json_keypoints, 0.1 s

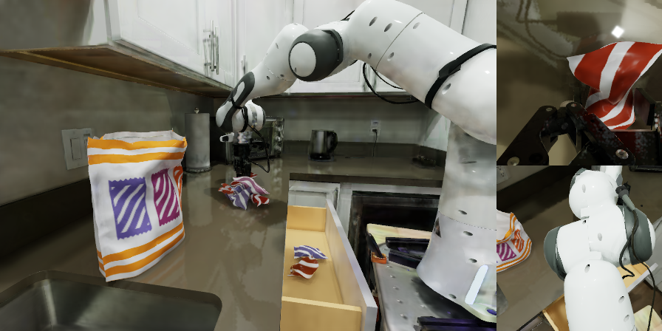R 620 -387 23, 0 0 -100, -71 70 0, 59. Camera 237 528 308, 35 -91 -21, -93 -36 1
{"arm": {"points": [620.5, -387.5, 143.0, 648.3, -415.2, 22.8, 591.8, -359.4, 23.1]}}

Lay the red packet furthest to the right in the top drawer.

{"arm": {"points": [621.3, -388.4, 141.8, 634.9, -402.1, 21.8, 607.1, -374.6, 21.9]}}
